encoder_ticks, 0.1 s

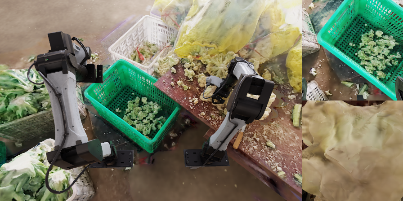R joints -21 109 77 -60 -4 -76, 320 -337 44, 0 8 -100, 82 -57 -5, 98. L joints 14 76 97 -83 6 12, 273 281 302, 48 2 -88, 2 -100 -1, 98. Camera -127 24 835, 47 1 -88, -1 -100 -2
1810,3287,2921,1371,1998,1182,98,2207,2910,3151,1106,2113,2184,98

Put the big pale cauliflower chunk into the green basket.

1817,3291,2900,1407,1991,1188,98,2207,2910,3151,1106,2113,2184,98
